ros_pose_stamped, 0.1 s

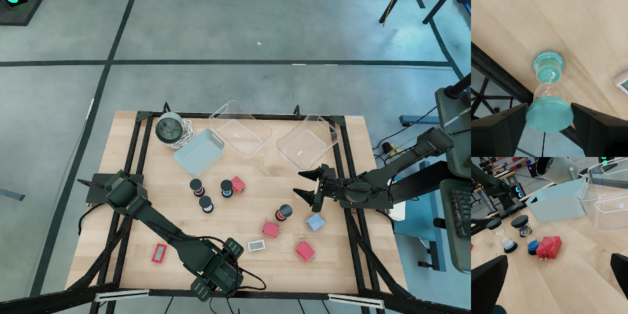R -4 -207 156, 32 92 -23, 86 -38 -34, 80. L -297 56 94, -19 -23 -96, 78 -63 -1, 46. Camera -263 24 935, 41 0 -91, 2 -100 1
right_pose: {position: {x: -0.0037, y: -0.2069, z: 0.1557}, orientation: {x: -0.709, y: -0.334, z: -0.432, w: 0.446}}
right_gripper: {position: 0.0798}
left_pose: {position: {x: -0.2975, y: 0.0558, z: 0.0942}, orientation: {x: 0.891, y: 0.428, z: -0.136, w: 0.062}}
left_gripper: {position: 0.0456}

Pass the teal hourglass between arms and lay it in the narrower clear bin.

right_pose: {position: {x: -0.0061, y: -0.2043, z: 0.1621}, orientation: {x: -0.709, y: -0.334, z: -0.432, w: 0.446}}
left_pose: {position: {x: -0.2977, y: 0.0555, z: 0.1052}, orientation: {x: 0.891, y: 0.428, z: -0.137, w: 0.062}}
left_gripper: {position: 0.0252}
